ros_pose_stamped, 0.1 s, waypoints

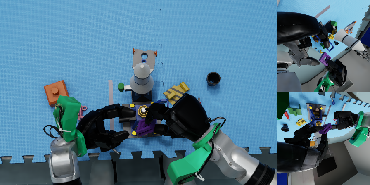R 264 -15 181, 15 66 -74, 58 55 61, 15, tips -2 72 132, -2 94 131, -43 38 56. L 271 40 166, -16 -96 22, -82 26 52, 53, tips 8 -54 136, 5 -114 137, -37 -38 67. Camera 79 29 1040, 29 -2 -96, -7 -100 0
right_pose: {position: {x: 0.2642, y: -0.0150, z: 0.1807}, orientation: {x: -0.311, y: -0.879, z: -0.360, w: 0.042}}
right_gripper: {position: 0.0146}
right_thumb: {thumb_x: -0.0019, thumb_y: 0.0723, thumb_z: 0.1320}
right_index: {index_x: -0.0019, index_y: 0.0944, index_z: 0.1306}
right_middle: {middle_x: -0.0429, middle_y: 0.0384, middle_z: 0.0562}
left_pose: {position: {x: 0.2708, y: 0.0397, z: 0.1661}, orientation: {x: 0.521, y: -0.349, z: 0.318, w: 0.711}}
left_gripper: {position: 0.0535}
left_thumb: {thumb_x: 0.0077, thumb_y: -0.0544, thumb_z: 0.1355}
left_index: {index_x: 0.0053, index_y: -0.1142, index_z: 0.1369}
left_middle: {middle_x: -0.0375, middle_y: -0.0376, middle_z: 0.0667}

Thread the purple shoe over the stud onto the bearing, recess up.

right_pose: {position: {x: 0.2636, y: -0.0147, z: 0.1814}, orientation: {x: -0.310, y: -0.878, z: -0.363, w: 0.042}}
right_gripper: {position: 0.0000}
right_index: {index_x: -0.0019, index_y: 0.0945, index_z: 0.1306}
left_pose: {position: {x: 0.2670, y: 0.0359, z: 0.1634}, orientation: {x: 0.520, y: -0.349, z: 0.311, w: 0.715}}
left_gripper: {position: 0.0607}
left_thumb: {thumb_x: 0.0078, thumb_y: -0.0549, thumb_z: 0.1355}
left_index: {index_x: 0.0054, index_y: -0.1137, index_z: 0.1368}
